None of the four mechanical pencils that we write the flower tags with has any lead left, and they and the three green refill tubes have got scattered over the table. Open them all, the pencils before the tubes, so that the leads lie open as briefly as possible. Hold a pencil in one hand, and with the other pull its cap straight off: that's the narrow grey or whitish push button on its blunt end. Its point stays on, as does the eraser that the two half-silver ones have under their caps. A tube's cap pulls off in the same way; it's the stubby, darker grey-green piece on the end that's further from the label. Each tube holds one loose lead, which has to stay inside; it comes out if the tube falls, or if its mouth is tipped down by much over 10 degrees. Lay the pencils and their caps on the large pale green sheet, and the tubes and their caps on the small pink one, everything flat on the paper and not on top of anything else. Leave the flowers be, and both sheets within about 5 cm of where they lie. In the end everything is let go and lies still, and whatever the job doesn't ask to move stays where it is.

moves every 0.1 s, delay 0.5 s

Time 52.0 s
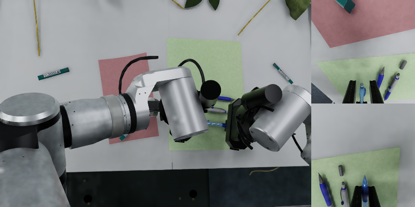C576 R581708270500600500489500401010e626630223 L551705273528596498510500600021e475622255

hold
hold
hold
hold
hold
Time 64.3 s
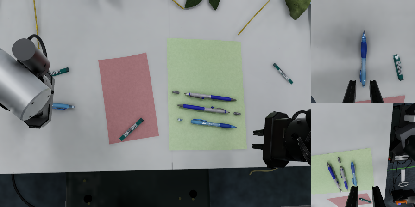C576 R590688260478598503490500401022e645618207 L468701280511599500505500600021e431599237

L497500502
L497499502
L496500502
L497500502500500501500
L497500501
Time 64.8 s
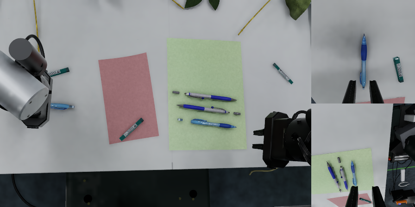C576 R590688260478598503490500401022e645618207 L467701280511599500505500600021e431598237

L498500502
L499500502
hold
L501499502
L501499502
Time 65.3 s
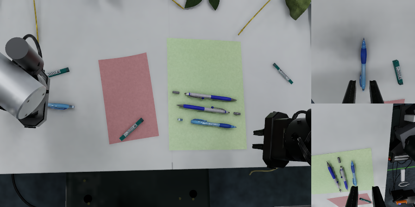C576 R590688260478598503490500401022e645618207 L466702280511599499505500600021e431598237

L501499502
hold
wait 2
L500503500
L500507500
L500510500
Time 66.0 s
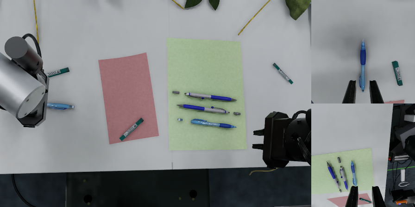C576 R590688260478598503490500401022e645618207 L465702280510599500505500600021e431599237

L499510500
L499510500
L500510500
L500510500
L500510500
L500508500
L500506500
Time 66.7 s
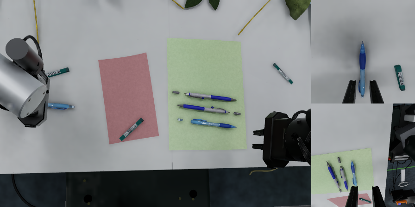C576 R590688260478598503490500401022e645618207 L465705281511599500505500600021e433601237

L500504500
L499503499
L499501500500500500478
L499501500500500500478
L500500499500500500490
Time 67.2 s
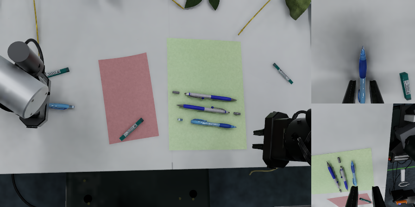C576 R590688260478598503490500401022e645618207 L465710281511599500505500600021e435604238

L500500499500500500490
L500500499500500500490
L502492499
L504484498
L518477497
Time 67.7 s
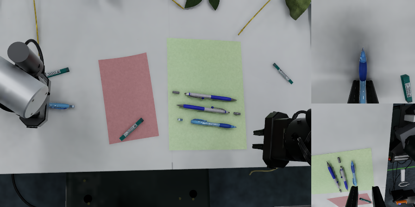C576 R590688260478598503490500401022e645618207 L465711281511599500505500600010e435604238

L531473494
L542470493
L543469495e503505499
L543470495e506509500
L543472493
L532478494501502499490
L525483498
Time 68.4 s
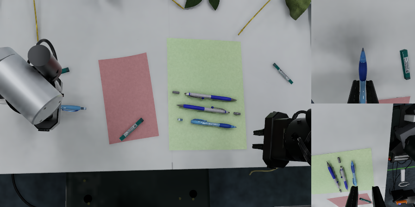C576 R590688260478598503490500401022e645618207 L474701278510599499504501600010e433602238

L512492499
L505497500
hold
hold
L505501500
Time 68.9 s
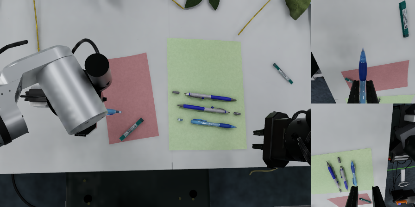C576 R590688260478598503490500401022e645618207 L493688275511599500506500600010e436604239

L510502498
L514503497
L514503498
L514503498499500499490
L514503498
L514504498
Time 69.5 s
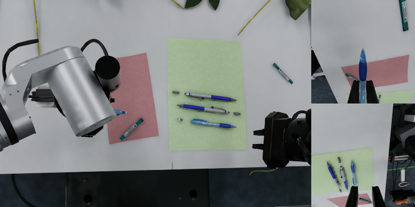C576 R590688260478598503490500401022e645618207 L496687275511599500506499600010e437606240

L514504498500501499490
L514504497
L514504498
L514503498
L513503498e511511498
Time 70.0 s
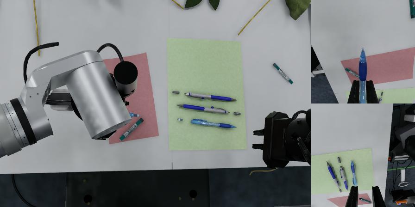C576 R590688260478598503490500401022e645618207 L503689274512599499506500600010e441610242

L514504497e511511497
L514504497
L513504497
L514503498500501499490
L514504497
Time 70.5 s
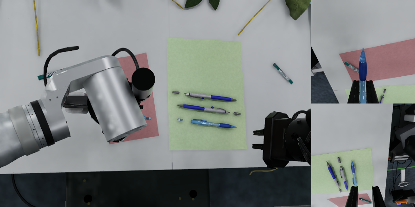C576 R590688260478598503490500401022e645618207 L510691273512599499507500600010e446614243

L514504498
L514504498
L514503498
L513503497
L514503497
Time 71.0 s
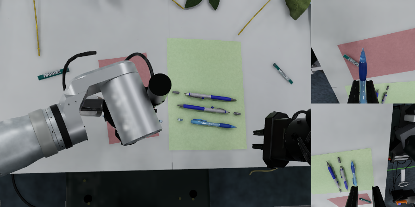C576 R590688260478598503490500401022e645618207 L517693271513599499507500600010e451618243

L514504498
L514504498500501499490e512508496
L513504498e512508496
L513504496
L513504497
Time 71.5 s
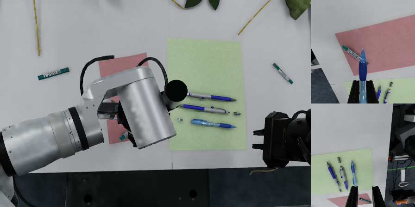C576 R590688260478598503490500401022e645618207 L523695270513599499508500600010e457621243

L514504497
L514503498
L514503497
L514503497
L514504498500501499490
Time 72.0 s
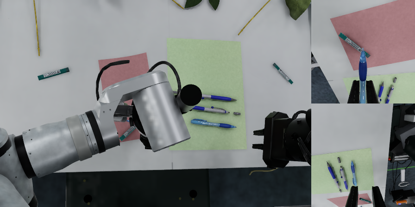C576 R590688260478598503490500401022e645618207 L530697269514599499509500600010e462625243

L513504498
L513504498
L514503497
L514503498
L514503498e514505496
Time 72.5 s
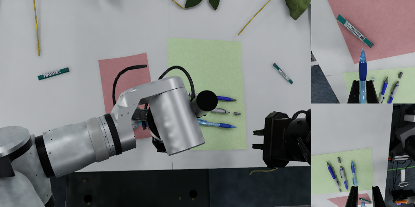C576 R590688260478598503490500401022e645618207 L537698267514599499509500600010e468627243

L514503498e514505496
L514504496
L513504497500501499490
R499505500 L514504497
R497510500 L514504498
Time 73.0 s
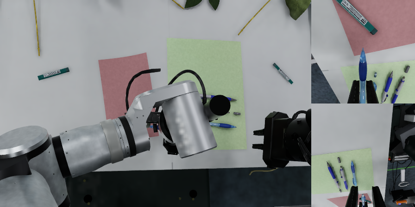C576 R590688260478598503490500401022e645618207 L544700266515599499510500600010e474628243

R495513500 L514503498
R494513501 L514503498
R496509501 L509502499
R496508501 L508502499e506497508
R496509501 L508502499e507496509
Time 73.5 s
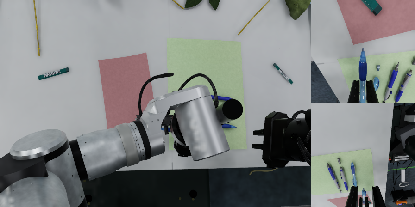C576 R590689260478598503489500401022e644618207 L551702265516599499510499599010e480630243

R496509500 L508502499
R497508501 L508502499
R497508501 L508502499
R496507501 L508502499
R496506500 L507502499e506496508
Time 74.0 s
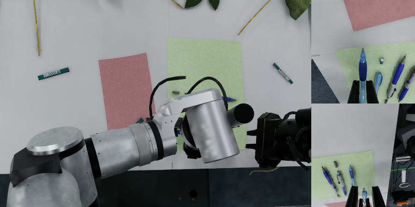C576 R588695260478598503489500401022e642620207 L556704264516599499510500599010e485630244

R497506501 L505502500e504496509
R497506501 L503503501
R497505501 L503503500
R497504500 L505502499
R498504500 L504502500
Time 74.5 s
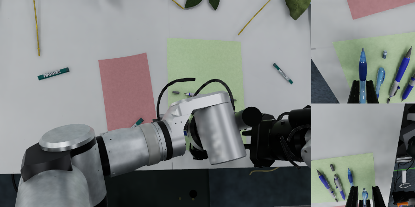C576 R587698260478598502489500401022e640622208 L560705263516599499510500599010e489629245

R498504501 L503502500e503496508
R498503501 L502501501e502495510
R498503501 L501501502
R498503500 L501502501
R498503500 L502502500
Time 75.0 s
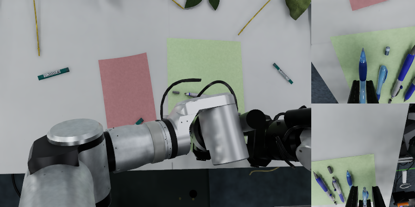C576 R586701260478598502489500401022e639623208 L562706263516599499511500599010e490629247

R498503501 L502502500
R498503501 L502502500
R498502501 L502502500e503495508
R497502500 L502502500e503495509
R498503501e495503497 L500502502
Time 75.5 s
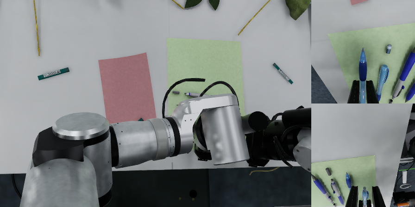C576 R586702260478598502489500401022e638623208 L563707263516599499511499599010e492627249

R498503501 L501502501
R499503500 L502502500
R499503499 L502501500
R499502500
Le501497505
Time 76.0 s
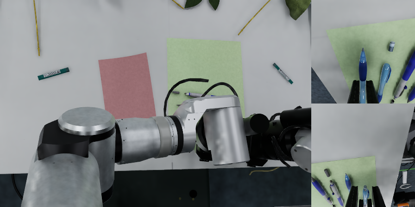C576 R585704260478598503490500401022e638624208 L564708263516599499511499599010e493626251

Le501497505
hold
hold
hold
hold
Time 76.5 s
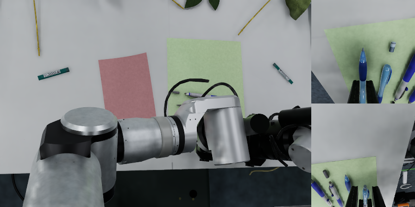C576 R585705261478598503489500401022e636624208 L565708262516599499510500599010e493626251

hold
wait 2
R500503500
R499506500
R499508500
R498509500
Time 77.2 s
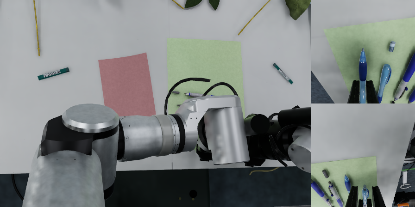C576 R585705261478598503490500401022e636624208 L565708263516599499511499599010e493626252

R499506500
R499504500 Le501496506
R499503501 Le501495507
R498503500
R499502500
R499501500500500501484
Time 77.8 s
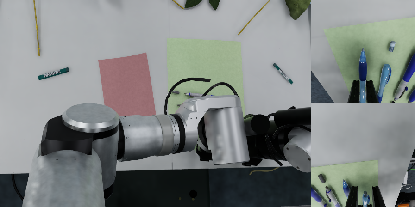C576 R584708261478598503490500401022e635625208 L565708263516599499511499599010e493626252

R500500500500500500484
R501500500500500500492
hold
hold
hold
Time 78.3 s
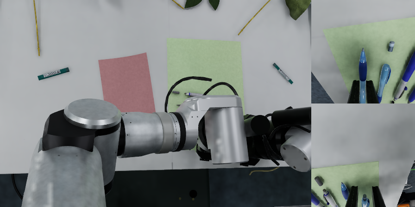C576 R583709261478597503490500401018e634626208 L565708263516599499511499599010e494625253

R502500500
R504500500
R506500499
R507500499
R505500499 Le501496506
R504499500 Le502496506
R504499500
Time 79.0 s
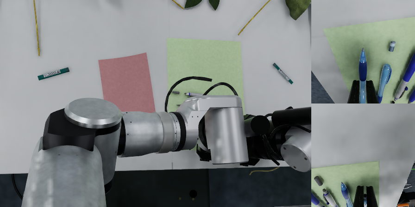C576 R583709261477597503490500401004e634626208 L565708263516599499511499599010e494624254

R504499500
R503500499
R503500499
R503499499
R503499500
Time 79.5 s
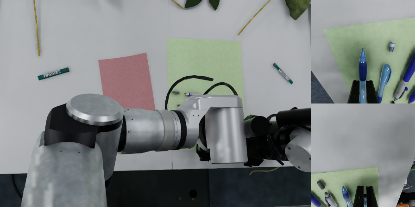C576 R586709260478597503490500401004e636625208 L565708263516599499511499599010e494624255

R502499500
R502500500 Le502496506
R502500500 Le502495506
R502500500
R502501499 L500501500
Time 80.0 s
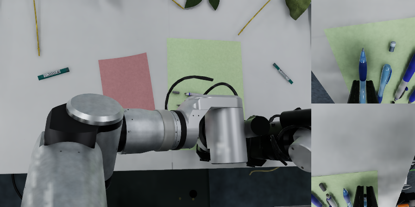C576 R588709260478597503490500401004e637624207 L565708263516599499511499599010e494623255

R501502499 L501502500
R501502499 L501502499
R500502500 L501502499
R500503500 L500502499
R499502500 L500502498
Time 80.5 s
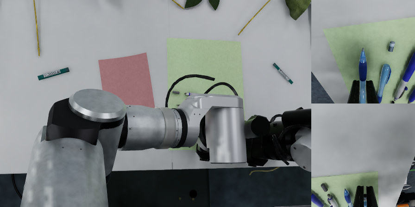C576 R589709260478597503490501401004e637624207 L565708263516599499511499599010e494623257

R498501500 L500501498
R497500500 L500501498
R498500500
R498500499
R498500499
